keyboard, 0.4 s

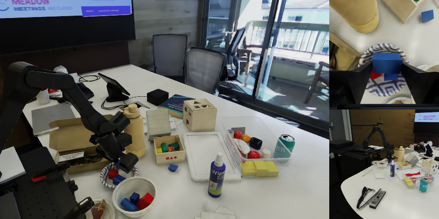R -174 575 621, 22 95 23, 79 -3 -61, 59. Camera 638, 0 46 89, 100 1 0

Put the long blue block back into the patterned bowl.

> f12 i5 q2 j2 x6
